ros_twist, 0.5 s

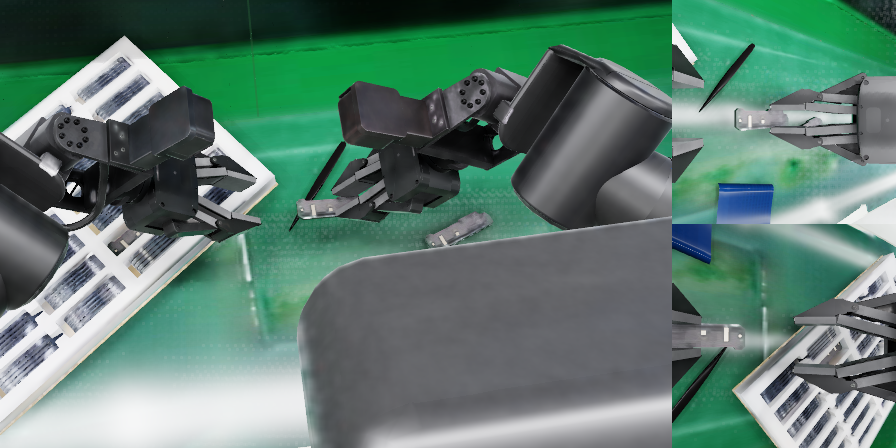R 367 12 88, -2 63 -78, 100 3 0, 18. L 370 124 103, 1 -70 -71, -100 -2 0, 38. Camera 45 66 881, 35 -4 -94, -11 -99 0

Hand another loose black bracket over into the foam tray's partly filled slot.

right_twist: {linear: {x: 0.002, y: 0.043, z: 0.002}, angular: {x: 0.02, y: 0.00, z: -0.06}}
right_gripper: {position: 0.000}
left_twist: {linear: {x: -0.002, y: -0.040, z: -0.007}, angular: {x: 0.00, y: -0.01, z: -0.03}}
left_gripper: {position: 0.040}
